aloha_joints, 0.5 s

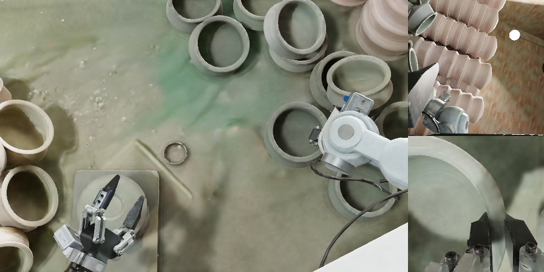R joints -72 47 3 101 107 -2 66, 312 -339 91, 19 -18 -97, -80 -60 -5, 12. L joints 90 -37 -7 -109 -134 24 24, 342 89 358, 64 -77 -4, 31 21 93, 91. Camera 120 56 1202, 28 -14 -95, -43 -90 0
[1.579, -0.640, -0.122, -1.894, -2.334, 0.420, 0.411, 0.90, -1.254, 0.820, 0.046, 1.762, 1.862, -0.028, 1.155, 0.12]

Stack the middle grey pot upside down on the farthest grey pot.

[1.579, -0.640, -0.122, -1.894, -2.334, 0.420, 0.411, 0.89, -1.252, 0.825, -0.018, 1.926, 1.730, 0.009, 1.183, 0.00]
